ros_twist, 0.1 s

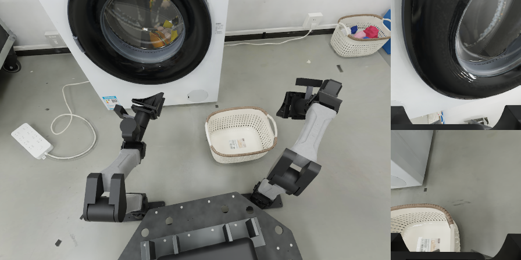R 288 -370 225, 68 21 -70, 3 -97 -26, 45. L 374 118 288, 90 -37 21, -25 -5 97, 45. Camera -180 18 950, 51 -3 -86, -8 -100 -2

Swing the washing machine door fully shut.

right_twist: {linear: {x: 0.000, y: 0.000, z: 0.000}, angular: {x: 0.00, y: 0.00, z: 0.00}}
right_gripper: {position: 0.045}
left_twist: {linear: {x: 0.000, y: 0.000, z: 0.000}, angular: {x: 0.00, y: 0.00, z: 0.00}}
left_gripper: {position: 0.045}
